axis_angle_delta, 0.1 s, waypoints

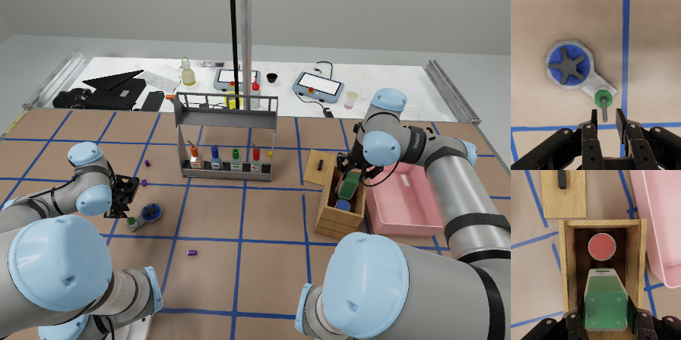R 438 -370 242, -1 1 -100, -27 -96 0, 47. L 355 406 106, 0 1 -100, -100 2 0, 26. Camera -110 -63 949, 63 1 -78, 4 -100 1

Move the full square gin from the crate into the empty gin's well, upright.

right position: 0.0 0.0 2.4; rotation: -0.64 -0.77 0.07 0.6; gripper: 0.6
left position: 0.0 0.0 -0.1; rotation: -0.45 -0.88 0.15 0.3; gripper: 2.6
